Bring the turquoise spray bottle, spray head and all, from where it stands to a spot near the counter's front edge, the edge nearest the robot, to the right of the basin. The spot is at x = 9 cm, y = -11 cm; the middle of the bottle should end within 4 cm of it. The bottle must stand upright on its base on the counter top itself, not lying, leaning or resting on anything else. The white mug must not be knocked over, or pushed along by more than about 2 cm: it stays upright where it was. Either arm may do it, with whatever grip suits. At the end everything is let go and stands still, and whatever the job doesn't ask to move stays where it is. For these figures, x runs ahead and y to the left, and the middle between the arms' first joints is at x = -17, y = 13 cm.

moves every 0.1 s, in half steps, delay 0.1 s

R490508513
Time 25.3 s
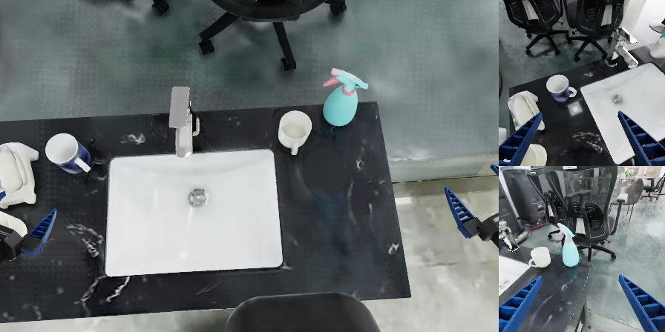C572 R599690307459529587591501542101e593703203 L393690296527558577595499468101e391683191

R481516526
R465526542498496500500e512492501
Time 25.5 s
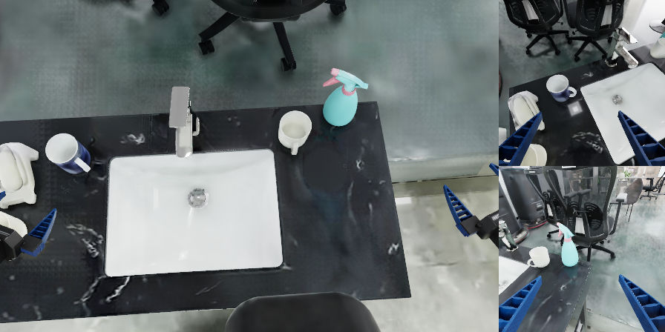C572 R599691308460529587591501542101e593703204 L393690296527558577595499468101e391683191

R455532555496494498500e517490506
R444552568491492495500
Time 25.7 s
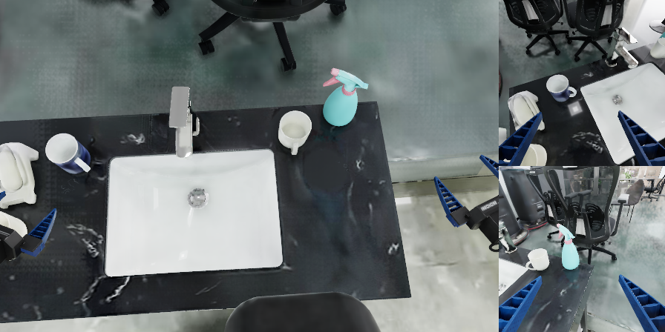C572 R595693314459530586590501543101e593703205 L393690296527558577595499468101e391683191

R436552581492490497500
R430550587494488497500
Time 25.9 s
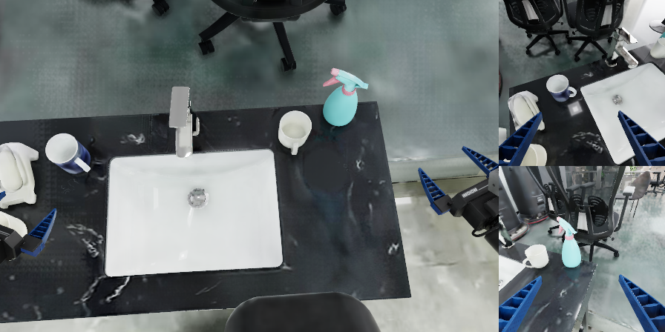C572 R590699321458534584589500545101e594703209 L393690296527558577595499468101e391683191

R432550589492488497500
R430550589493488495500
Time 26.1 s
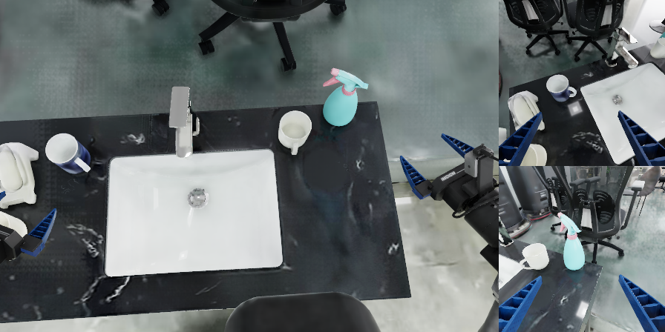C572 R585703328456535582588500547101e594704214 L393690296527558577595499468101e391683191

R432548589494490495500
R434546583494490497500
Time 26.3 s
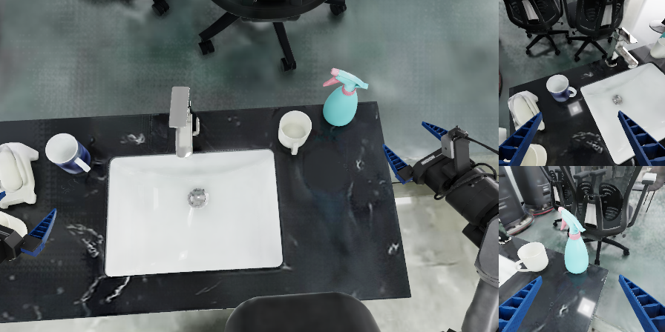C572 R577710339453540579586500551101e593704224 L393690296527558577595499468101e391683191

R437544579496492500500
R446536566
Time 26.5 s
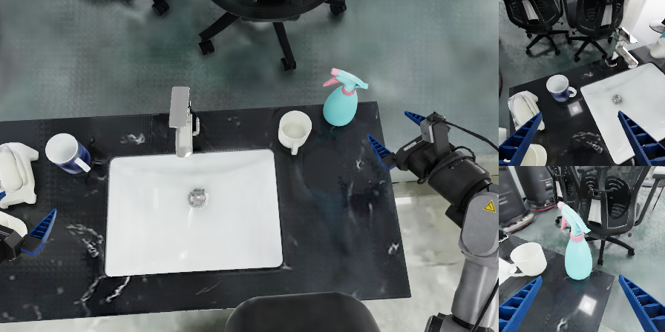C572 R571716347451542577585500553101e591704232 L393690296527558577595499468101e391683191

R453530555498498500500
R467520541
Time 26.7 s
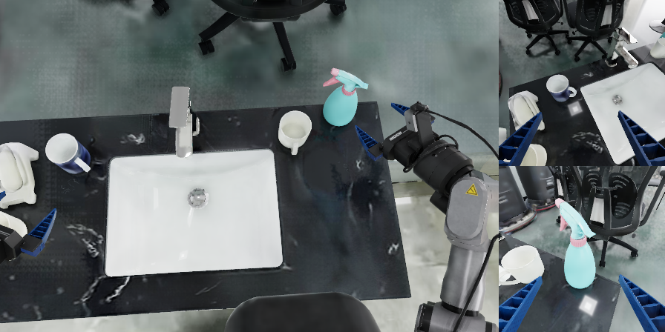C572 R566719354451542576584500554101e588704237 L393690296527558577595499468101e391683191

R475512529
R488508515
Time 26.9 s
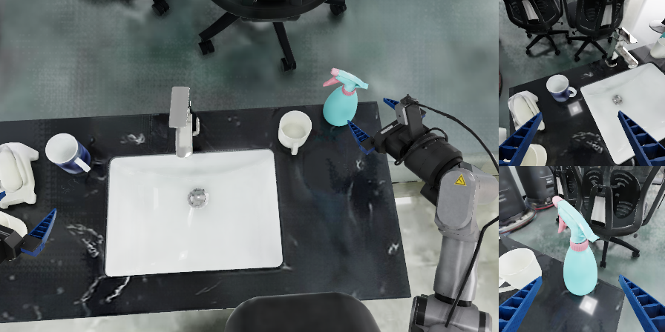C572 R563721357451543576584500554101e586704241 L393690296527558577595499468101e391683191

R494502503
R498500500
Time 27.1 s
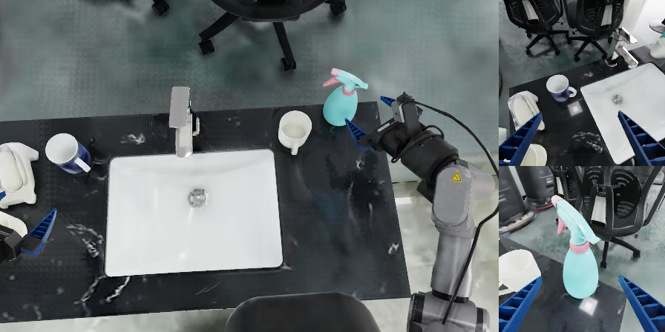C572 R562722359451543576584500554101e586704242 L393690296527558577595499468101e391683191

hold
R491506511
R486514521
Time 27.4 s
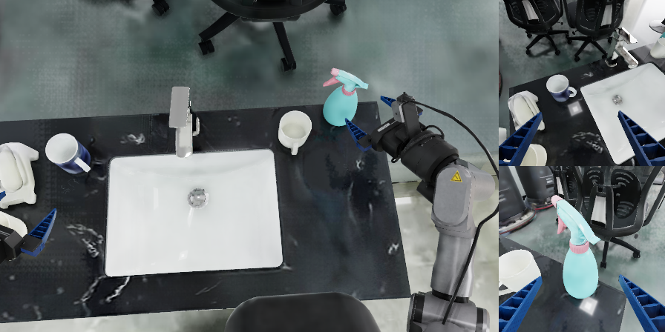C572 R562722359451543576584500554101e585704242 L393690296527558577595499468101e391683191

R474522535
R467526545
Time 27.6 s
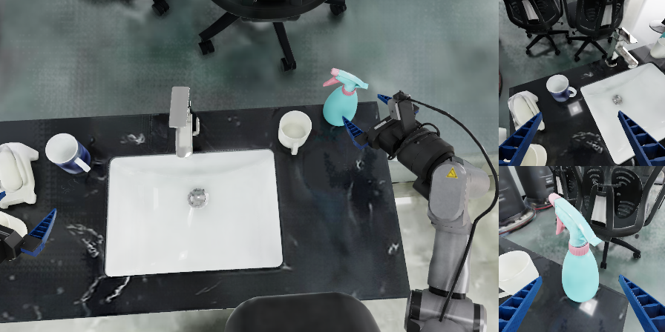C572 R561724362451543576584500554101e584703244 L393690296527558577595499468101e391683191

R463524546
R467522543
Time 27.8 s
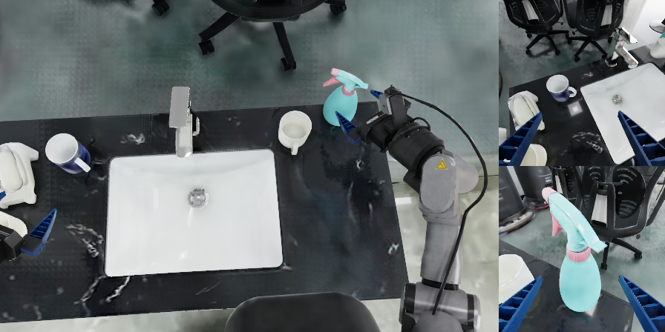C572 R557727366451543576584500554101e581703248 L393690296527558577595499468101e391683191

R474518535
R478514530
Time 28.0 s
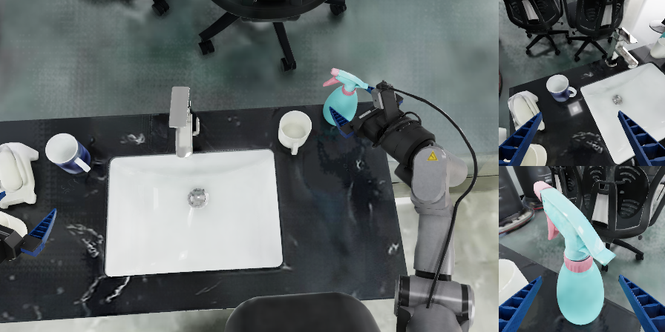C572 R555729370451543576584500554101e579702252 L393690296527558577595499468101e391683191

R483508522
R486506515
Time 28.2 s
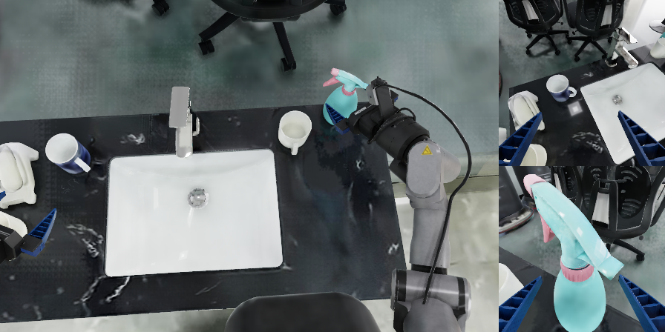C572 R553730372451543576584500554101e578701254 L393690296527558577595499468101e391683191

R493502507500498500460
R496500504500498500460
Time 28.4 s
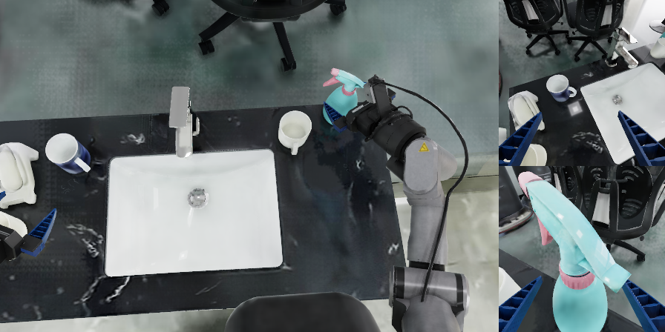C572 R552731374451543576584500555094e577700255 L393690296527558577595499468101e391683191

R498500502500500500460
R498500500500500500460
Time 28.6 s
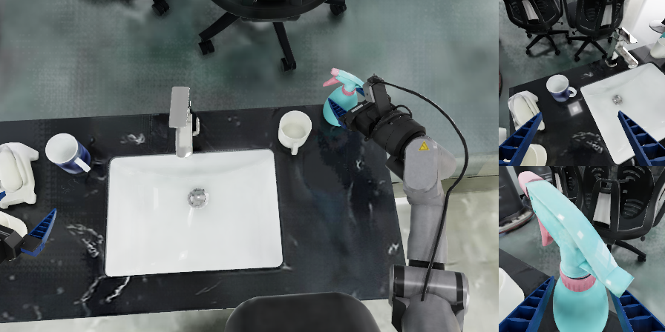C572 R552731374450543576584500555064e577700256 L393690296527558577595499468101e391683191

R498500500500500500460
R498500500500500500460
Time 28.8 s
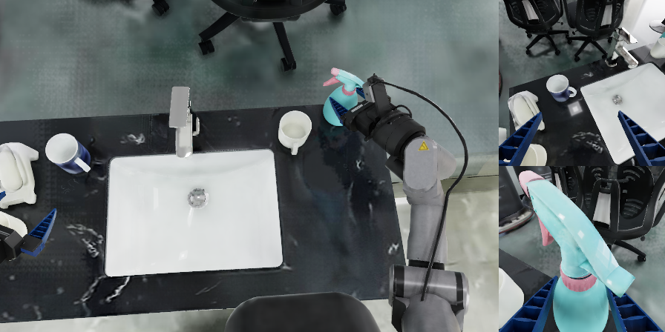C572 R552731374450543576584500555059e577700256 L393690296527558577595499468101e391683191

R500500500500500500460
hold
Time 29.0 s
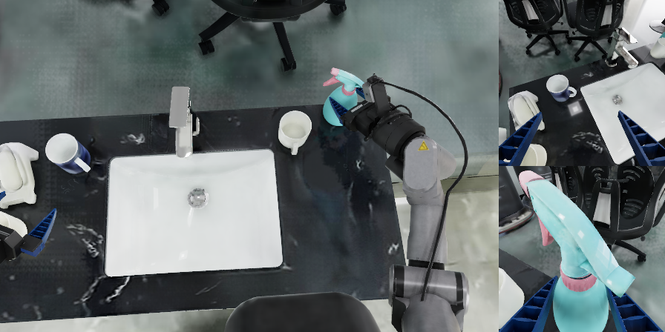C572 R552731374450543576584500555059e577700256 L393690296527558577595499468101e391683191

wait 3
R500486498
R500474496
R502460480
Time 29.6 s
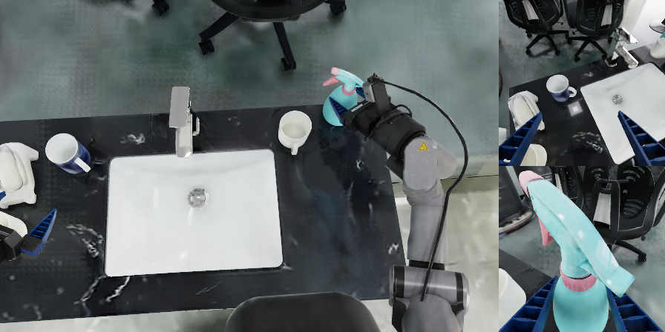C572 R551729374450543576584501555059e577700255 L393690296527558577595499468101e391683191

R502454462500496498490
R503456436500492498490
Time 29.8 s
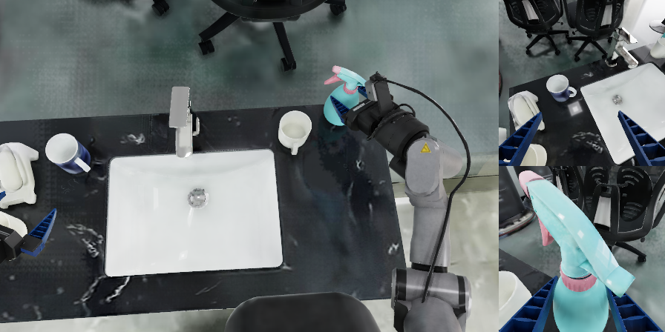C572 R551725371450543575583501555059e579701253 L393690296527558577595499468101e391683191

R507460418500492500490
R509470400500490500490
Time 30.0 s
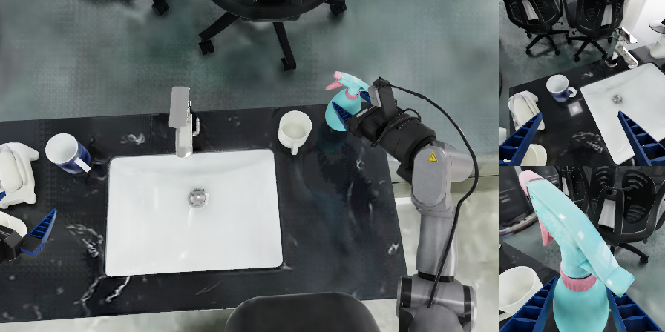C572 R551720364447543573581501558059e581702248 L393690296527558577595499468101e391683191

R511476388502486498490
R512484381500486498490
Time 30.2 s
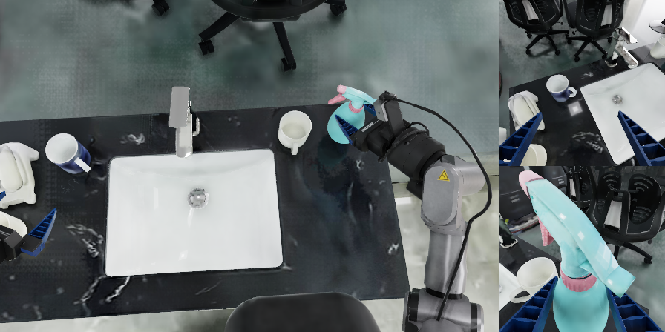C572 R551717353444542571578501562059e584705241 L393690296527558577595499468101e391683191

R512490381500486498490
R510496380500484500490
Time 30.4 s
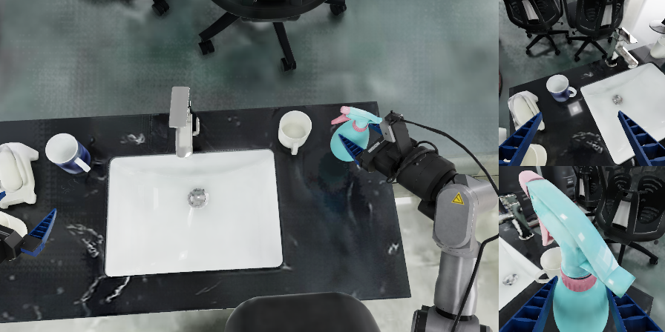C572 R551715344441543568576500565059e587706234 L393690296527558577595499468101e391683191

R512500381498484500490
R514506381498486498490
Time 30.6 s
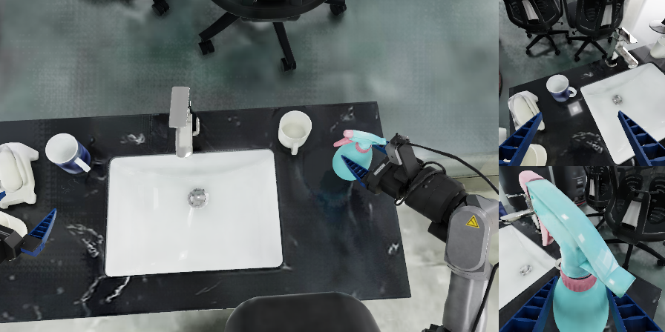C572 R552714328435542563570500571059e589706223 L393690296527558577595499468101e391683191

R512510381500488498490e522480392
R509516386498490500490e518474391
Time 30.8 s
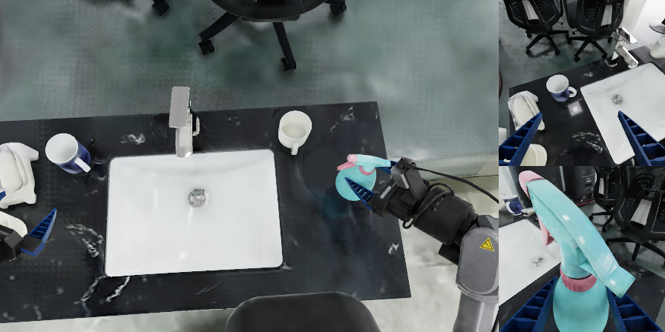C572 R552714316432542560566500575059e591706213 L393690296527558577595499468101e391683191

R510524392496490498490
R508528408498492500490
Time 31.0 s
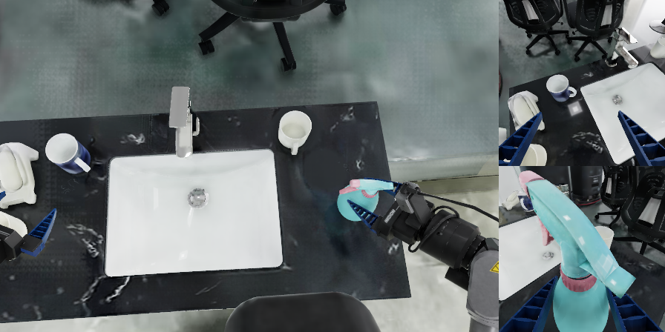C572 R553716305429542557562500578059e592703203 L393690296527558577595499468101e391683191

R507530420500496500490
R507534434e494472431
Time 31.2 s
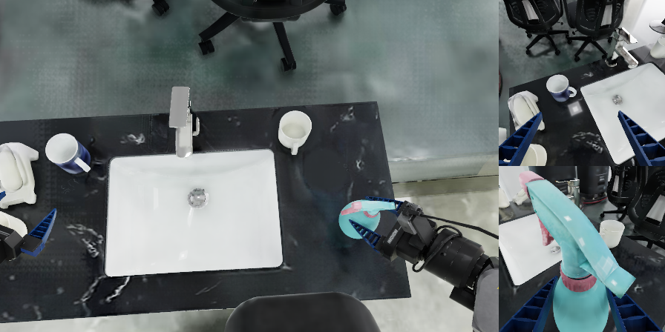C572 R553719296428543555560499580059e591702195 L393690296527558577595499468101e391683191

R506536446e501468442
R503540460
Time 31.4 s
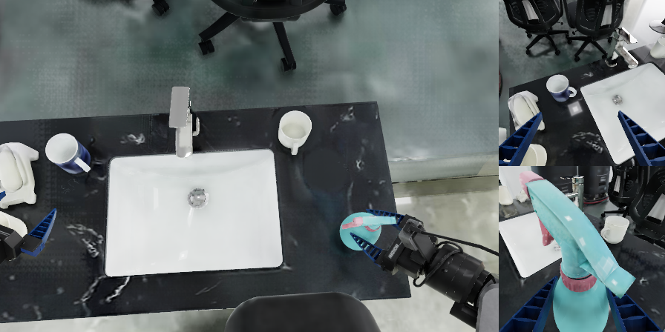C572 R554722290428542555560498580059e590699188 L393690296527558577595499468101e391683191

R501536474
R502526486
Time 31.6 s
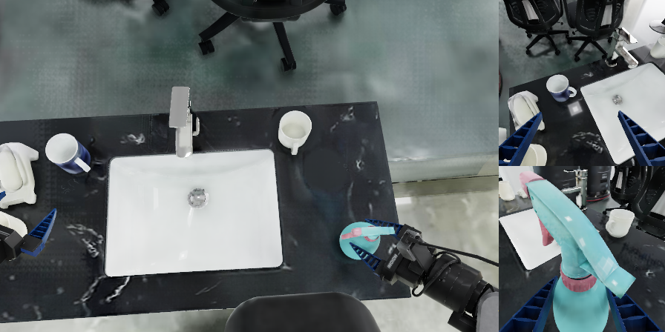C572 R554725287428543554560499580059e589698185 L393690296527558577595499468101e391683191

R501518492e507492495
R500510498e512492499
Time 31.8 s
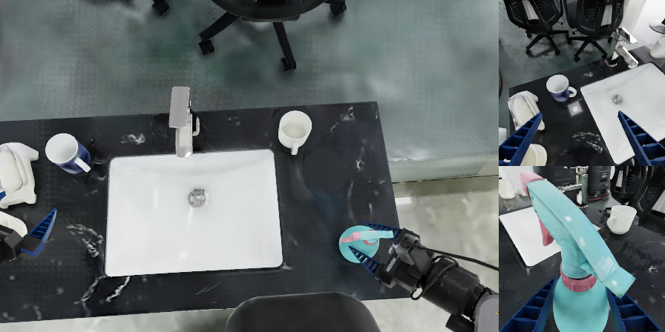C572 R554728285428543555560499580059e588698183 L393690296527558577595499468101e391683191

R500506498
hold
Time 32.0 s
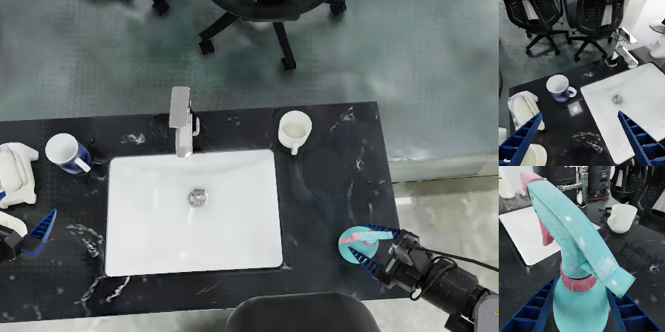C572 R554729285428543555560499580059e589697183 L393690296527558577595499468101e391683191

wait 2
R502504500
R500508500
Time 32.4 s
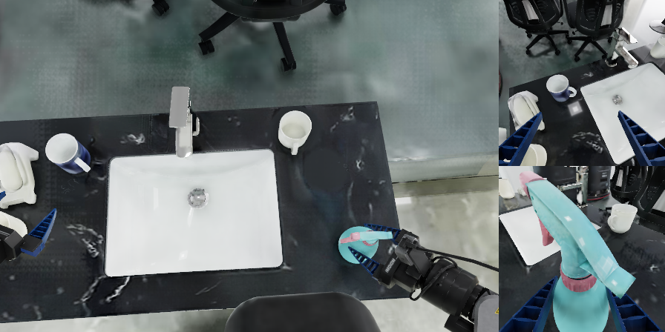C572 R554729285428543555560499580059e589697183 L393690296527558577595499468101e391683191

R500508500
R500506500
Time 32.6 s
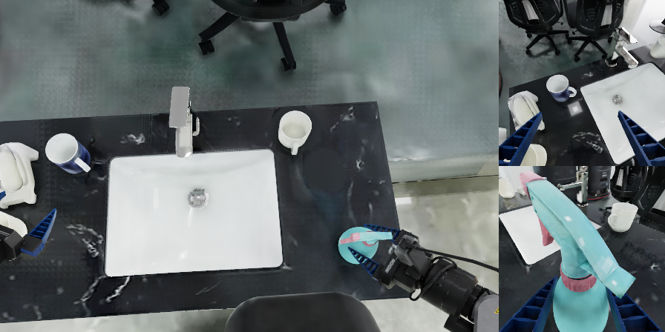C572 R554730285428543554560500580059e589697183 L393690296527558577595499468101e391683191

R500506500
R500506500
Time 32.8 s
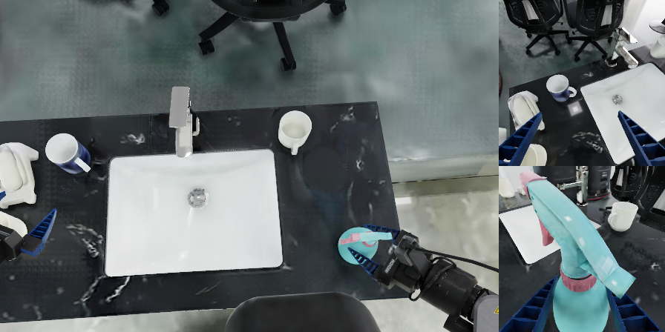C572 R554730285428543554560500580059e588697183 L393690296527558577595499468101e391683191

R500508502
R500508502
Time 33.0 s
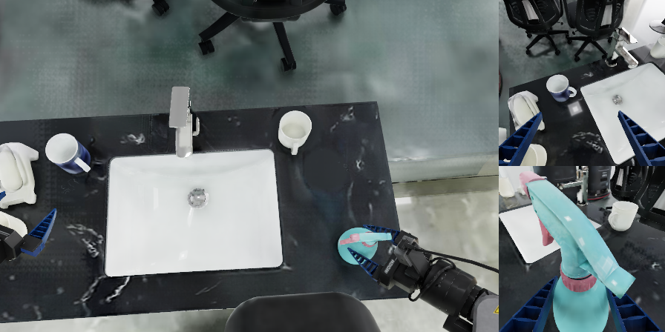C572 R554731285428543554560500580059e588697183 L393690296527558577595499468101e391683191

R500508500
R500500500
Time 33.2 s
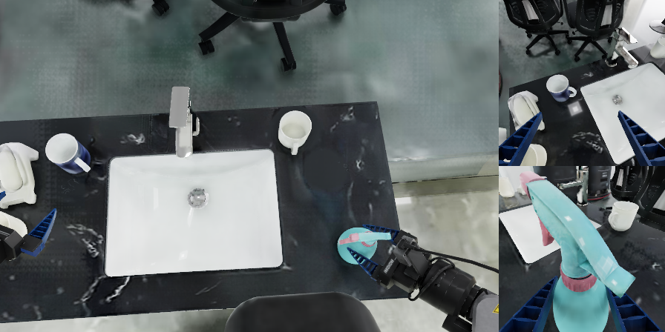C572 R554731285428542555560499580059e588697183 L393690296527558577595499468101e391683191

hold
R500500500
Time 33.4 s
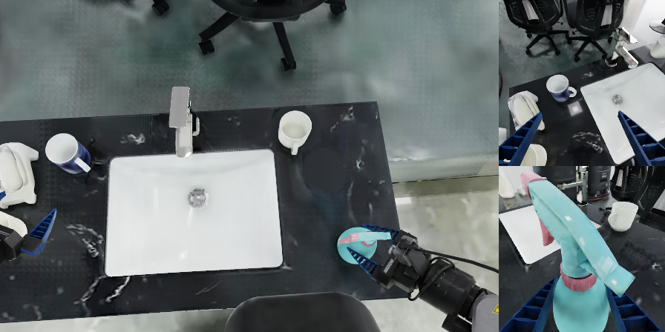C572 R554731285428542555560500580059e588697183 L393690296527558577595499468101e391683191

hold
hold
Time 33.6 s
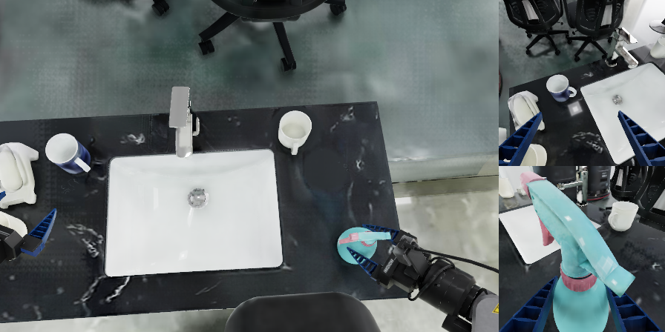C572 R554731285428542555560500580059e588697183 L393690296527558577595499468101e391683191

R502500498502500500523
R502500498502500500523
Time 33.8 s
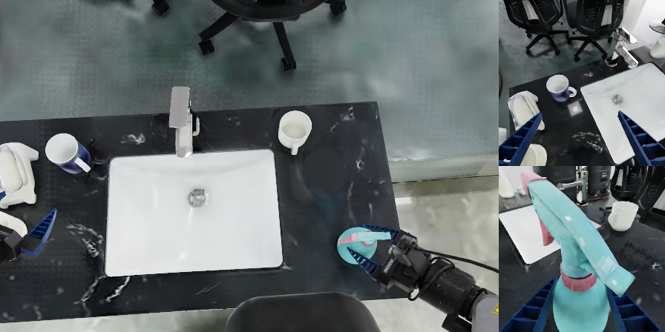C572 R554731285428542555560499580060e588697183 L393690296527558577595499468101e391683191

R502500500500500500519
hold
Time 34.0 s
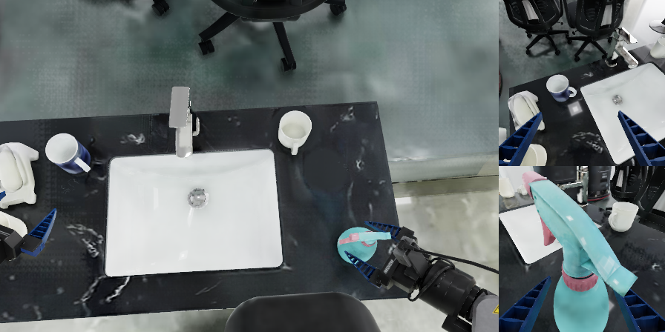C572 R554731285428542555560499580079e588697183 L393690296527558577595499468101e391683191

hold
hold
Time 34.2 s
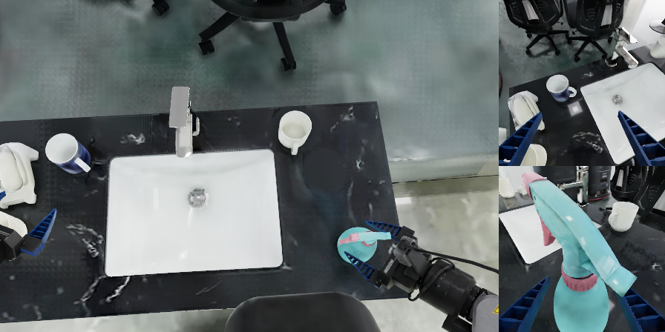C572 R554731285428542555560499580080e588697183 L393690296527558577595499468101e391683191

hold
R509494493500500500521
R517490488500500500521
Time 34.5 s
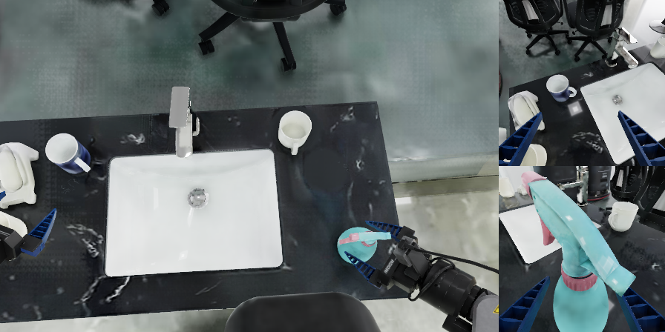C572 R554731285428542555560499580080e588697183 L393690296527558577595499468101e391683191

R518492486500500500511
R531480475
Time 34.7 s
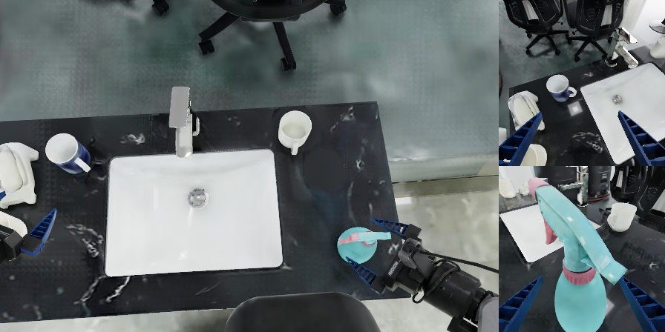C572 R555730284428542555560499580099e588697182 L393690296527558577595499468101e391683191

R546468465e525458471
R555462460e532448467
